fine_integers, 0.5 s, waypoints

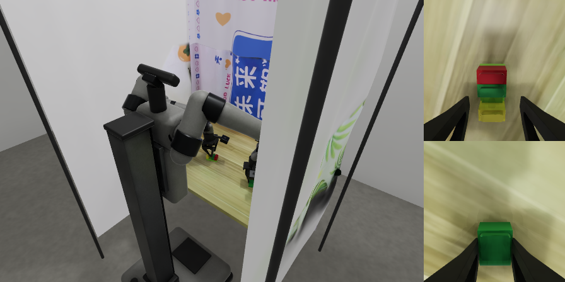R 330 -222 24, -15 -8 -99, -48 88 0, 31. L 360 61 53, 7 -16 -98, -93 -35 -1, 50. Camera -524 -661 912, 64 52 -56, 63 -77 0
32977,-22192,2420,7434,-28789,624,3071,35957,6072,5315,25032,-17292,2270,5042

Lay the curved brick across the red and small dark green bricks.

33478,-19527,6542,7468,-28791,681,2564,36188,12757,8729,25092,-17227,2201,5202
